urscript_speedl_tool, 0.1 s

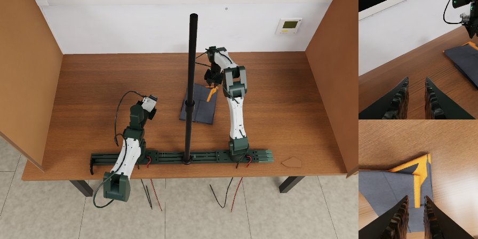R 194 1168 986, -1 100 -2, 93 0 -37, 27. L -150 1064 802, 24 18 95, 89 36 -29, 29. Camera 1240, 0 84 54, 100 0 0

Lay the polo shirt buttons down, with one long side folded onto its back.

speedl(in_tool([0.002, -0.002, 0.035, 0.00, 0.00, 0.00]), a=5) # right
rq_move(179) # right
speedl(in_tool([0.000, 0.000, 0.000, 0.00, 0.00, 0.00]), a=5) # left
rq_move(178) # left
